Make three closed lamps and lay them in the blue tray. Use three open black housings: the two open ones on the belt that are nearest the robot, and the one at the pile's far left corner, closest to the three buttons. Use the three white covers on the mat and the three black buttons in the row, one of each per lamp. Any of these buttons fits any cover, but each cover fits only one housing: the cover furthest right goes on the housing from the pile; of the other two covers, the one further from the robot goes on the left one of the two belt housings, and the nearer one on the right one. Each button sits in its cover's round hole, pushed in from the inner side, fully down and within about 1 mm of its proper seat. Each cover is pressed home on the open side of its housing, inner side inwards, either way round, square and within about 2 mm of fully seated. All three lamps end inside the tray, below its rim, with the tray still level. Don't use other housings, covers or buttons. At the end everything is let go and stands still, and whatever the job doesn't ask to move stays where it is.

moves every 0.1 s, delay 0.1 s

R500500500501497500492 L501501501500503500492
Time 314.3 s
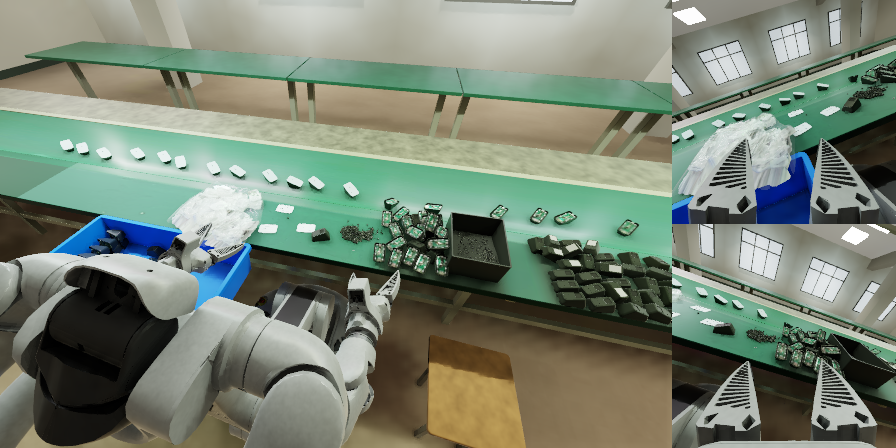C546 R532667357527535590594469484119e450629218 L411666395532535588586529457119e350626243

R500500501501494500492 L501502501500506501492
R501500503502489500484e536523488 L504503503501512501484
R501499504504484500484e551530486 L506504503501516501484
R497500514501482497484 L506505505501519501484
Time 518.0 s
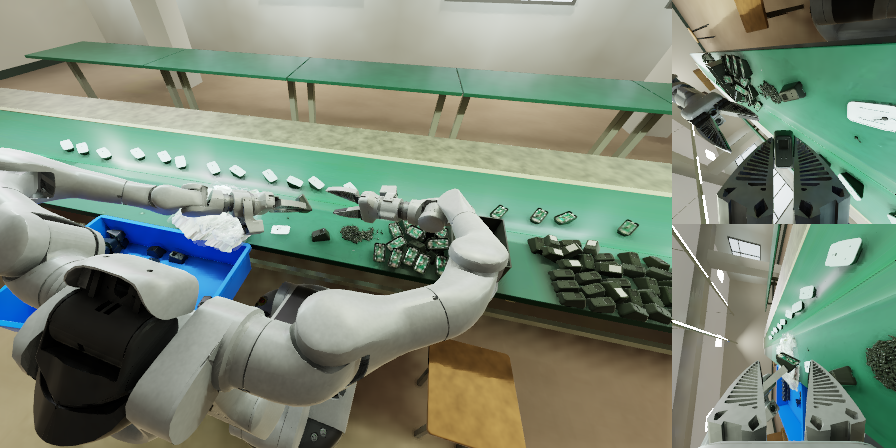C546 R495650421416525547524597492086e560609311 L469660425577547544438571534034e338572363

L495498502486491500490
L496498501492495500490
L497499501495497500490
L496500501495496500490e504489500
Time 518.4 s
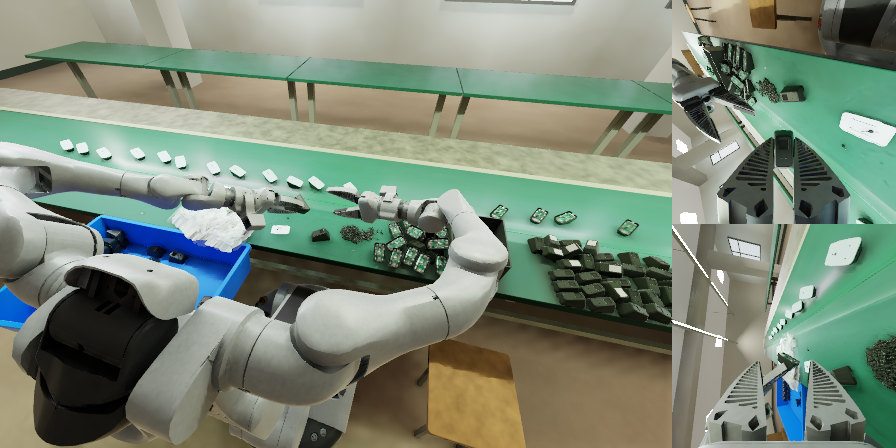C546 R495651421415525547524597492086e560608311 L466661425572554544435574515034e339568362

L496500502495496500490e504488500
L497496503496497500490
Re501494501 L497497503496497499490
Re501493501 L496499503496496500490
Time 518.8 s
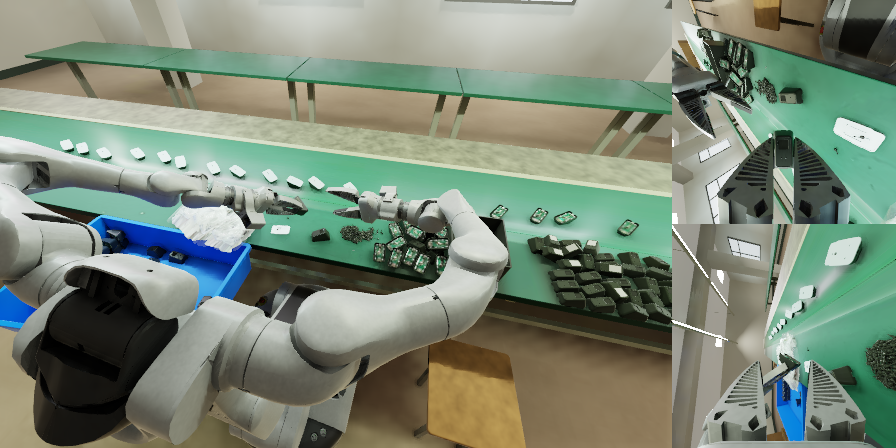C546 R495651420415525547524597492086e560608311 L465662425570558543434575506034e340566362

R500496502 L497499502497498500490
L499497502
L500497501e502495500
L501497501e502495500
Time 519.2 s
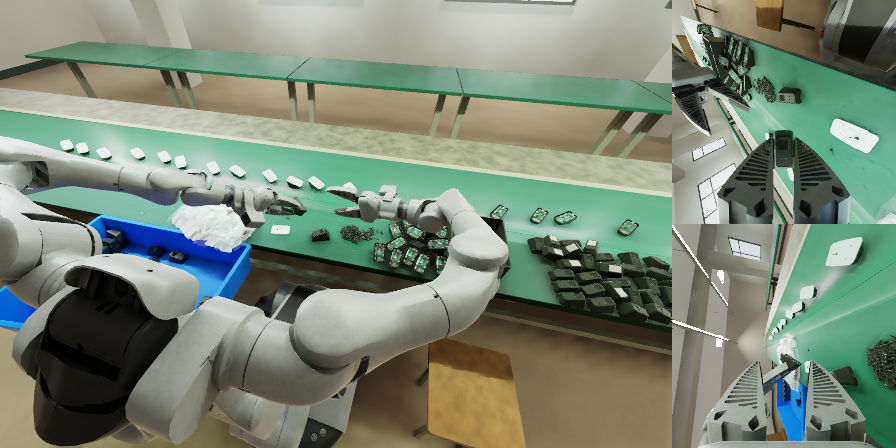C546 R495650421415525547524597492086e561607311 L464663425569559542434575501034e339565362

L501496502
L501497502
L500499501
hold
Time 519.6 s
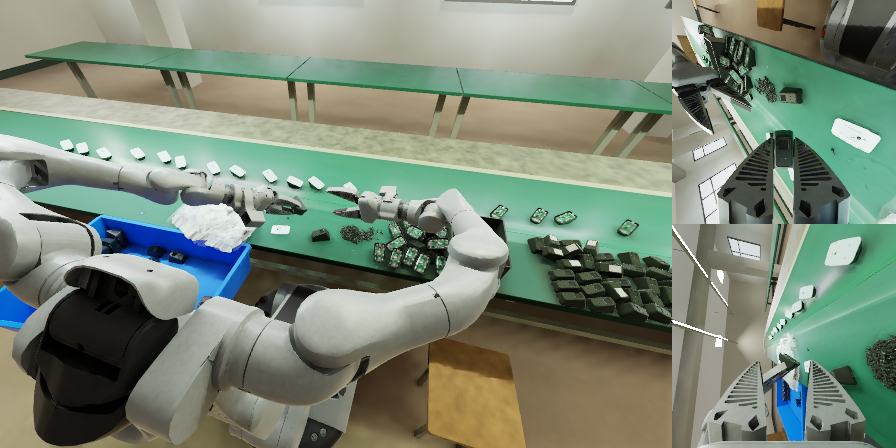C546 R495651421415525547524597492086e561607311 L464662425569559542434575502034e340564362

L493503502494495500490
L487506503487490500490
L484506505485488500490
L484506505485489500490
